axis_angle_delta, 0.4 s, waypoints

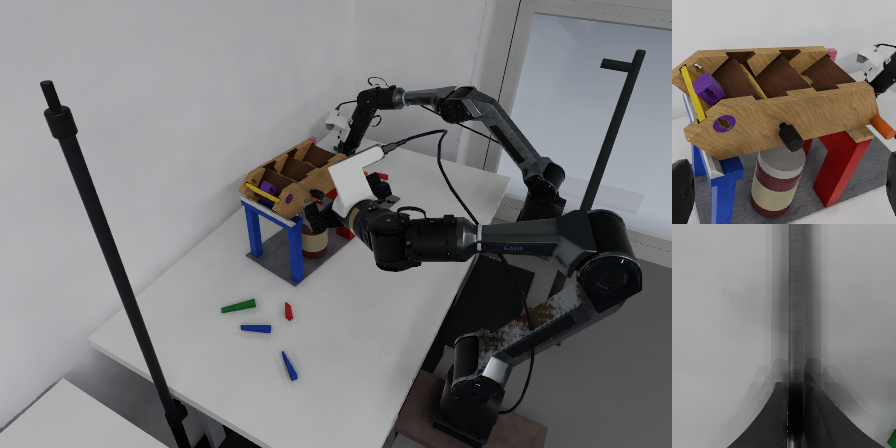R 572 -307 15, 35 11 -93, 27 -96 -1, 6. L 309 200 294, 75 -59 -29, -55 -81 21, 88. Camera -27 787 775, 38 -68 -63, -87 -49 0

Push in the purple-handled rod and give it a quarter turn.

right position: -0.1 0.0 2.9; rotation: -0.06 -0.82 -0.57 0.2; gripper: 0.0
left gripper: 8.8
